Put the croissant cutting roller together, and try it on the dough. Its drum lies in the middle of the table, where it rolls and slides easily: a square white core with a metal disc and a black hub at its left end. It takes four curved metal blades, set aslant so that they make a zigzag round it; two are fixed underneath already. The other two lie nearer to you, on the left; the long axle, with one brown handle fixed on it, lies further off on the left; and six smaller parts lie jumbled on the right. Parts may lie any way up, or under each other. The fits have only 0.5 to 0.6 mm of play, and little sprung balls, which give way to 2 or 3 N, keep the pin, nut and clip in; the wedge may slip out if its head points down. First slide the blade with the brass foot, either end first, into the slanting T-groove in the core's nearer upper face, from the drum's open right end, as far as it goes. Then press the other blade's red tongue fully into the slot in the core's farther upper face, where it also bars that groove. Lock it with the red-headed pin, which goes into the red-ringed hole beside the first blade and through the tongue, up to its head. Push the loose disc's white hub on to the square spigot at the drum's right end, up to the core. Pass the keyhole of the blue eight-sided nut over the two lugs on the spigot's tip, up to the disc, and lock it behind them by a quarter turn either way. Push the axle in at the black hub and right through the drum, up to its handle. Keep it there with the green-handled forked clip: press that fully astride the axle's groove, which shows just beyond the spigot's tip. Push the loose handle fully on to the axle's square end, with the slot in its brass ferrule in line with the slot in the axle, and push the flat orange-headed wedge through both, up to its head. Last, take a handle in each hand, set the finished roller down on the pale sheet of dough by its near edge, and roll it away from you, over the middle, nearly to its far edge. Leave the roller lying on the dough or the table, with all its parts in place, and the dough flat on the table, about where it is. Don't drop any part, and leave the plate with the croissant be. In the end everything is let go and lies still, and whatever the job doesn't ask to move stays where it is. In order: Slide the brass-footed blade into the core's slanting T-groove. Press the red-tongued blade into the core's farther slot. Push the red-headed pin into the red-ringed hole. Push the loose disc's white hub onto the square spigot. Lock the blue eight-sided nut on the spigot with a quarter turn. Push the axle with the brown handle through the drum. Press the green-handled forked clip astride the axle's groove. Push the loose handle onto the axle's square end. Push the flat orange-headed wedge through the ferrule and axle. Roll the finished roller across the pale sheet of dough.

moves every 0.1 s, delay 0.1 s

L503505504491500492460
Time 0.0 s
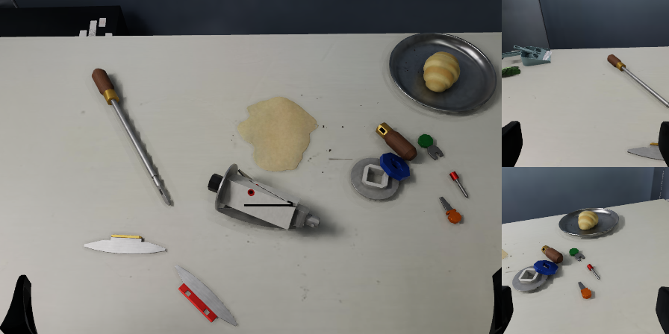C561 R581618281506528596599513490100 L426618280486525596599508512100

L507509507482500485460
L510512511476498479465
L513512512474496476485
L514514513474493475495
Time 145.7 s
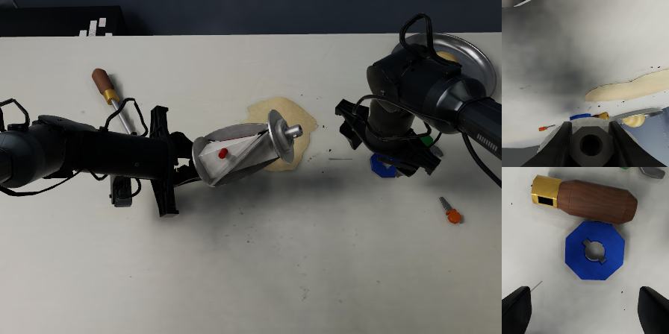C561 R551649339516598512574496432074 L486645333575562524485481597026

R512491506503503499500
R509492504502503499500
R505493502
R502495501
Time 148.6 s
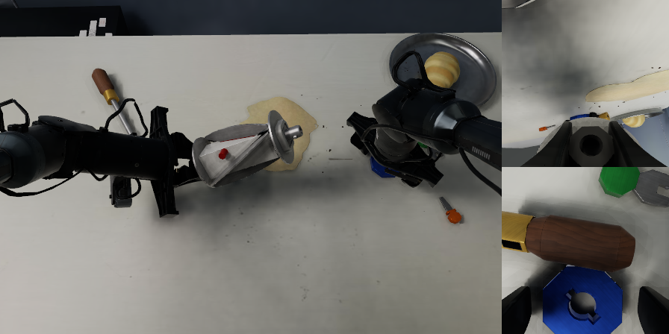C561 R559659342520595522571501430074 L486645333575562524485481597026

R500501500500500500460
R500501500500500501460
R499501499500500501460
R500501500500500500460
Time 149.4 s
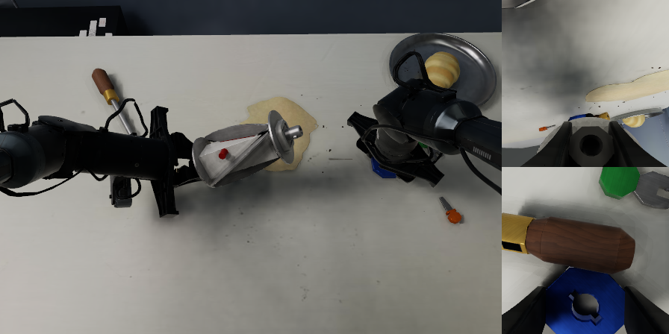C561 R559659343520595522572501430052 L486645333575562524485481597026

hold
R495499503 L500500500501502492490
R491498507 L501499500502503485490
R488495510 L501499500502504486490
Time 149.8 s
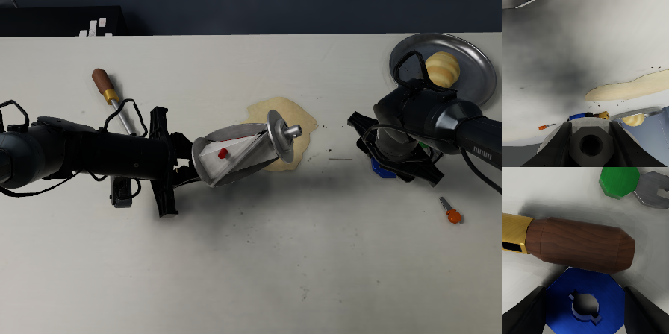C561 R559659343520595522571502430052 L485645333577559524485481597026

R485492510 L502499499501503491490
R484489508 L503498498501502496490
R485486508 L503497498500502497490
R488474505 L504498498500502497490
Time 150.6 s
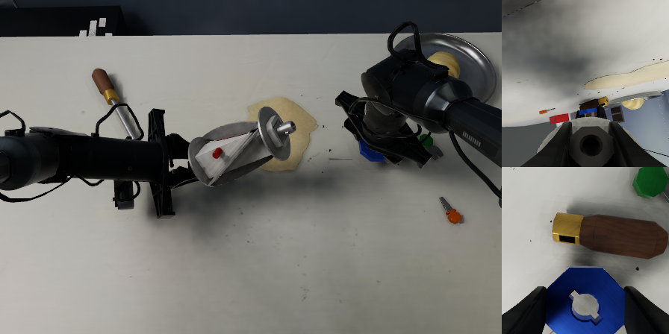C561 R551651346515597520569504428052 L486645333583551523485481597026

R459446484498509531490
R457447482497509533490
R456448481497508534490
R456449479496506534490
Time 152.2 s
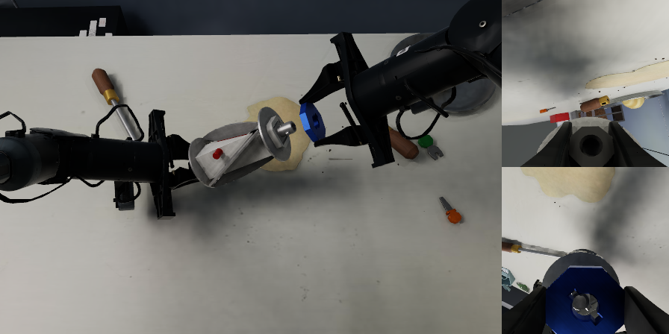C561 R521616333438578512529537412052 L486645333583551523485481597026

R498496501
R498498501
hold
hold
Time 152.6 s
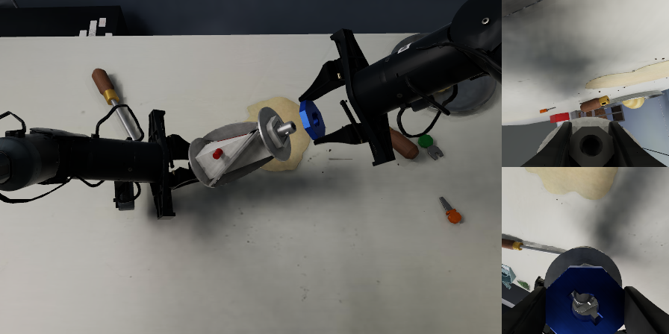C561 R520615333438577513529538412052 L486645333583551523485481597026

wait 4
R496503501499503500490
R491506502498505499490
R489508502498506499490
R490510503499505499490
R496510504499503499490
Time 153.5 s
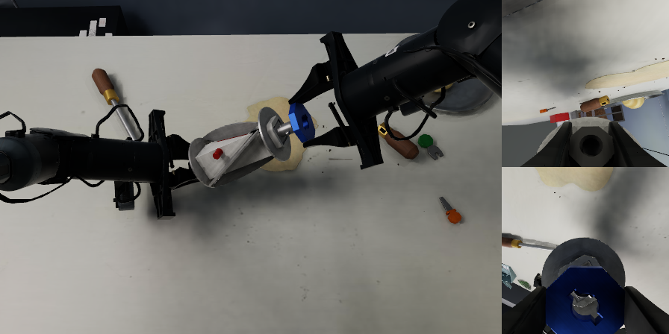C561 R516615332437577513527536411052 L486645333583551523485481597026

R501510503499503498490
R503510503499502498490
R503509503
R503510502
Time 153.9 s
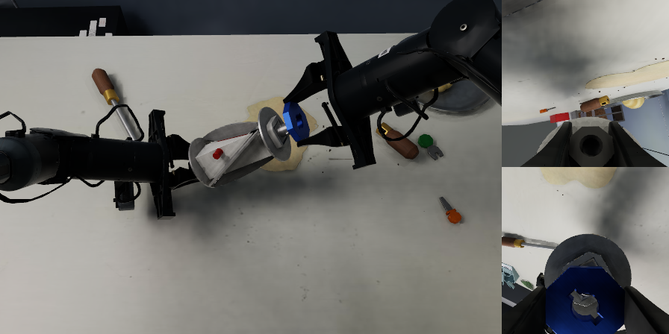C561 R515615332437577514526537411052 L486645333583551523485481597026

R503510502
R503509502
R502507501
R502504500
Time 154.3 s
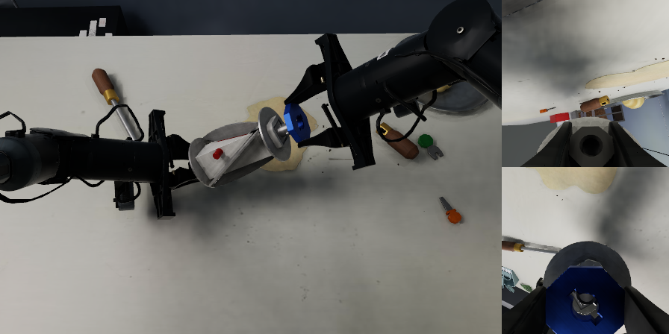C561 R516616333439578514526537411052 L486645333583551523485481597026

hold
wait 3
R500499502
R500499504502499500490
R499501503501500500490
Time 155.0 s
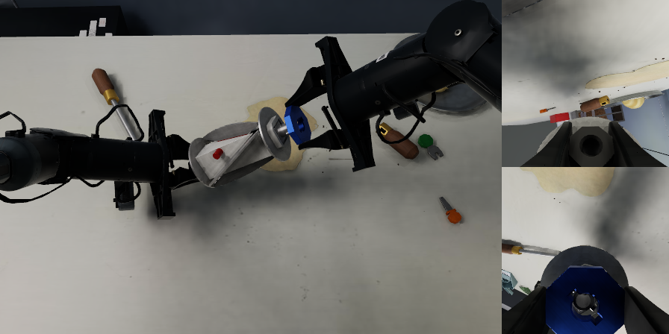C561 R516617333439578514526536410052 L486645333583551523485481597026

R498501502500500500490
R496500502502499500490
R494500502504497500490
R494501502502499500490
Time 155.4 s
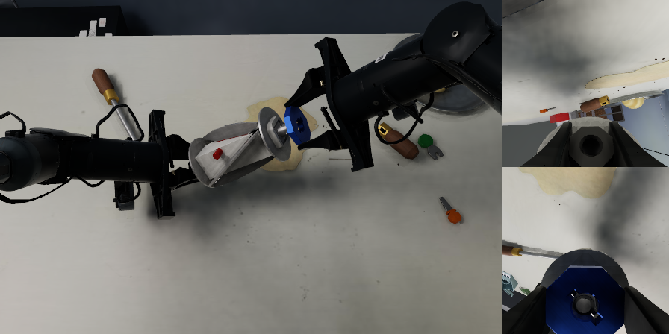C561 R516618333439578514526536410052 L486645333583551523485482597026

R495503501499500501490
R496503501
R497501501
R497499501
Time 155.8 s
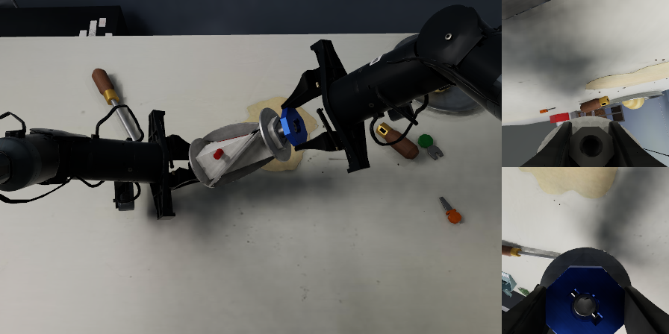C561 R515619333439578514526536410052 L486645333583551523485482597026

R497498501
R497497501
R497497501
R498497501
R498497500
R498497500
R499498500
R499498500
R499498500
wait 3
R496501500501500500490
R492504499
R489506500502499500490
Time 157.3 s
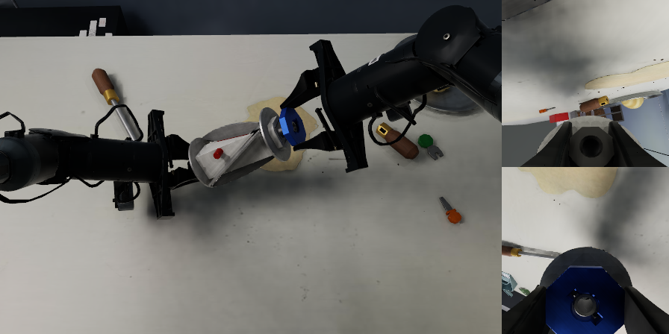C561 R514619334439578514525536410052 L485645333583551523484482597026

R487508500
R489508498 L502500499
R493506498 L502500499
R496504498 L502500499
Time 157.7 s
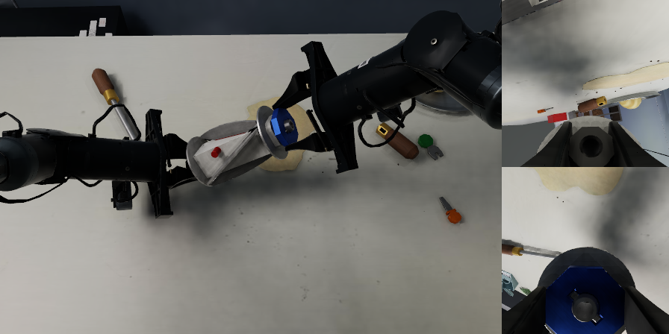C561 R512621334439578515526537411052 L485645333583551524484482597026

R496504498 L502500499
R496504498 L502500499
R497504498 L502500499
R497504497 L502500499
R497503497 L502500499
R497503497 L502499498
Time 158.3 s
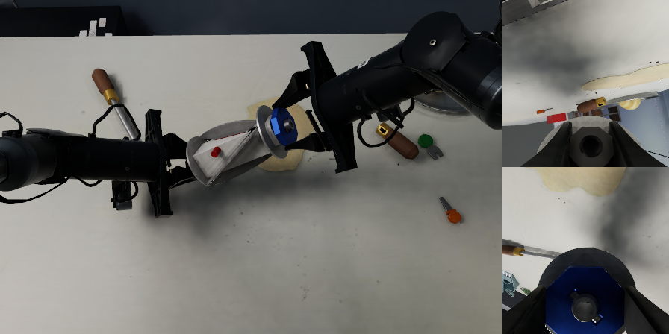C561 R512621335439578516525538411052 L485645334583551524483482597026

R497502497 L502499498
R497502497 L502499498
R498501497 L502499499
R498501497 L502499499
R498501498 L502499499
R498501498 L502499499
R498501498 L502499499
R498501498 L502499499
R498500498 L502499499
R498501498 L502499499
R498501498 L502499499
R498500498 L502499499
R498500498 L502499499
R498501498 L502499499
R498501498 L502499499
R498501498 L501499499
R498500498 L501499499
R498500498 L501499499
R499500499
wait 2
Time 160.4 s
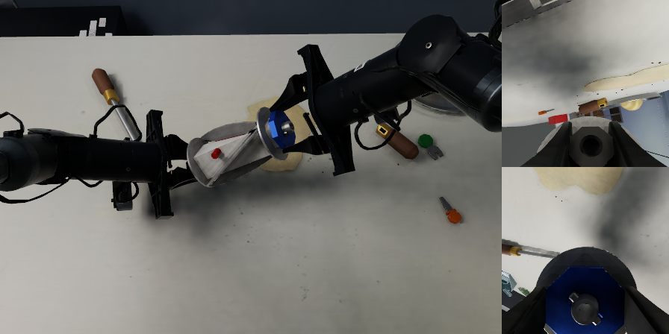C561 R511621334439578515526538411052 L485645333583551523484482597026

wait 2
R501499501510494500490
R500499501519487500490
R500499502526483499490
R500498502529482499490
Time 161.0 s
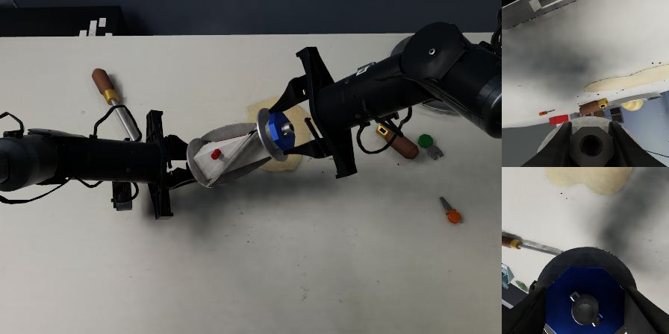C561 R511622333437576518533547418052 L485646333582552523485481597026

R501497502529482499490 L501498500
R501496503528482499490 L501498500
R501496504527483499490 L501497500
R501496503526484499490 L502497500
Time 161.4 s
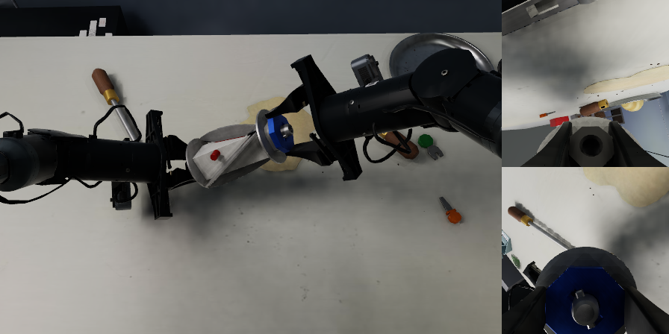C561 R510622333432569526546567442052 L484646333582552524485480597026

R501496503526484499490 L502497500
R501496502526484498490 L502497500
R502495502527484498490 L502497499
R502495503528484498490 L503497499
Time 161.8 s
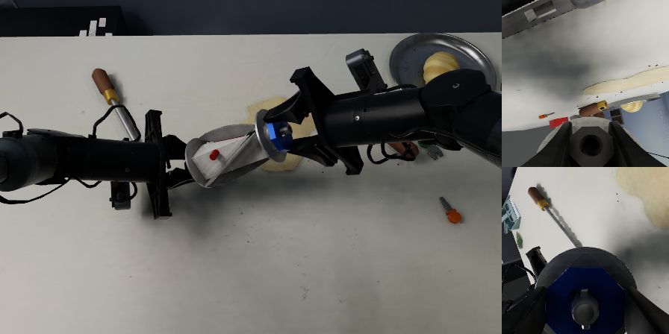C561 R510622333426561530553579470052 L484646334582552524485479597026

R502494503528483498490 L503497499
R502494502529482498490 L503496499
R502495502530481499490 L503496499
R502495501531480499490 L503497498
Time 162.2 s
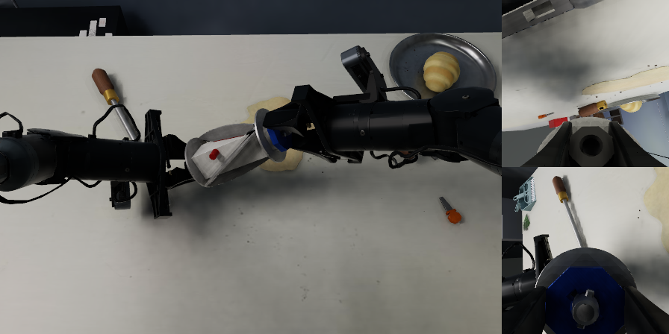C561 R510622333421553533556583502052 L484646334582552524484480597026

R502495500532478499490 L503497498
R502496500532478499490 L503497498
R503496499523484500490 L502497498
R502497499513491500490 L502497499
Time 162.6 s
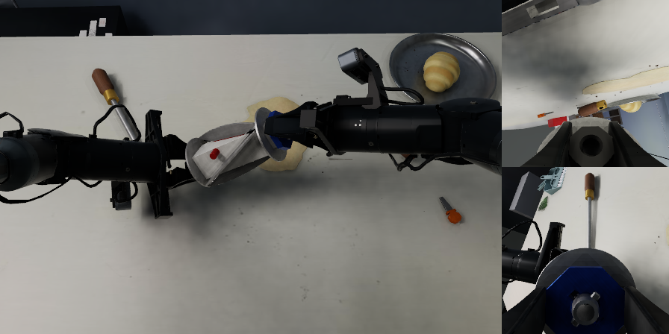C561 R510621333415543530552576539052 L484646334582552524484481597026

R502498499506495500490 L501498499
R502498500504497499490
R502498500504497499490
R502499500503497499490
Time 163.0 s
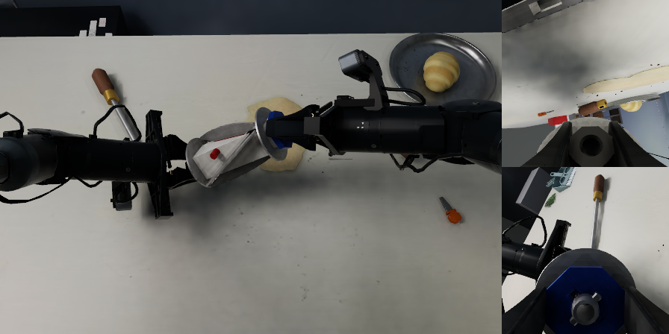C561 R510621333413541529550574545052 L484646333582552524484481597026

R502499500503497499490
R502499500503497500490
R502499500503497500490
R502499500503497499490
R502499500503498499490
R502499500503498499490
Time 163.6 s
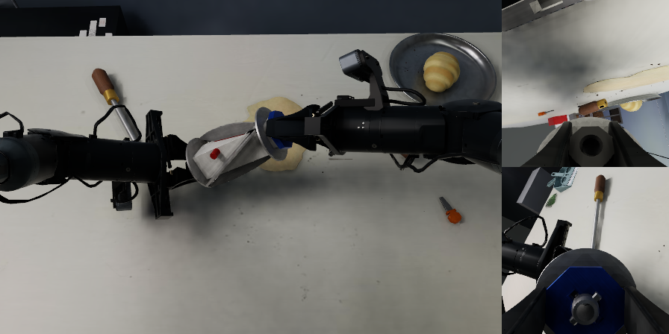C561 R510621333413540529549574545052 L485646333582552524484482597026

R502499500503498499490
R502499500503498499490
R502499500503498499490
R502499500503498499516
R502499500503498499516
R502499500503498499513
R504499501 L495502505
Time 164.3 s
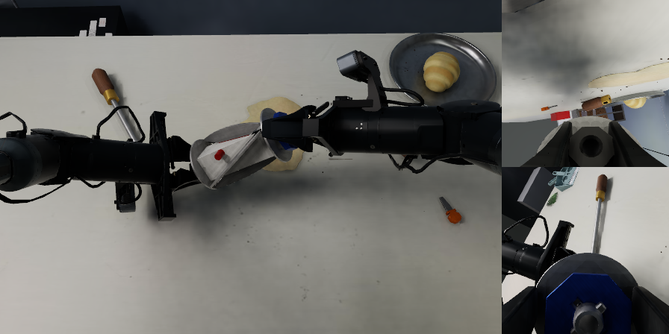C561 R509621333413540529549573547065 L486645332584550522485484597026

R504499501 L494502505502499502490
R504500501 L495502505502499502490
R503500501 L495502505
R519492494 L495502504
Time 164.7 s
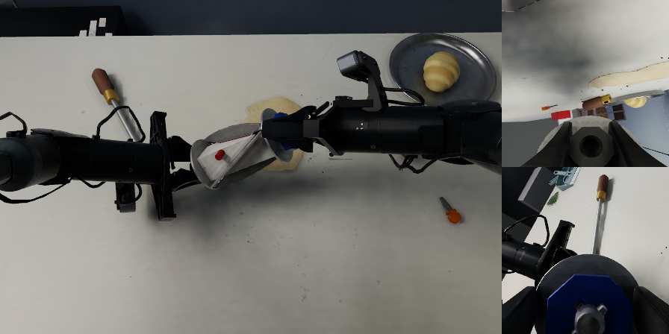C561 R509621333413540528549573548066 L486645332584550521485483597026

R537485489 L495502504
R533486490 L488506500506500512490
R522491495 L481510496510500522490
R509496497 L476514492515502530490
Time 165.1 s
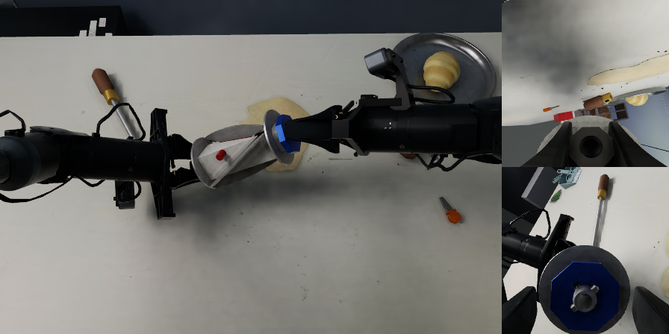C561 R517618331412540527548572550066 L486643332582553523488477597026

R505498499 L474519489516503534490
R505498500 L472521489516504534490
R505498500 L470520490517504534490
R505498500 L473521494514502527490
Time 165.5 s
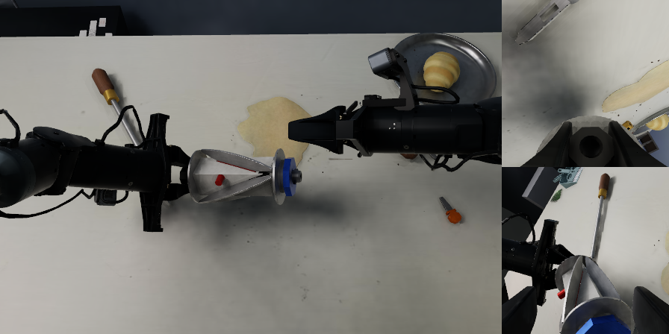C561 R517617330412540527548573550066 L481646327563572529507458591026

R504499501 L477522499510500520490
R502500501 L482523503506498513490
L485523504503496508490
L487519505501495505490
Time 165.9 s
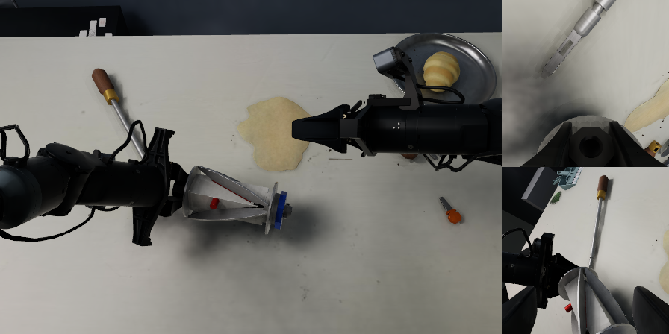C561 R518617330412540527548573549066 L478650325552579534521451584026

L487516504500495504490
L488513503499495504490
L487511503499495504490
L487511503498494504517
